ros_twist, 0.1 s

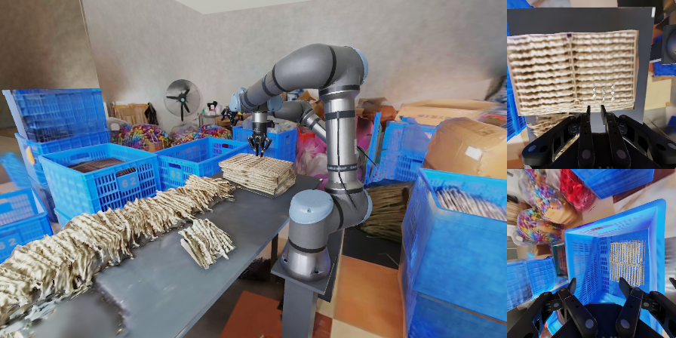R 951 -578 256, 58 -4 -82, -81 5 -58, 87. L 401 -125 201, -1 0 -100, -100 5 1, 25. Camera -142 892 524, 47 -82 -33, -87 -50 1

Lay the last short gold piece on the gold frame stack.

right_twist: {linear: {x: 0.000, y: 0.000, z: 0.000}, angular: {x: 0.00, y: 0.00, z: 0.00}}
right_gripper: {position: 0.088}
left_twist: {linear: {x: 0.004, y: 0.048, z: 0.040}, angular: {x: 0.00, y: 0.00, z: 0.00}}
left_gripper: {position: 0.065}
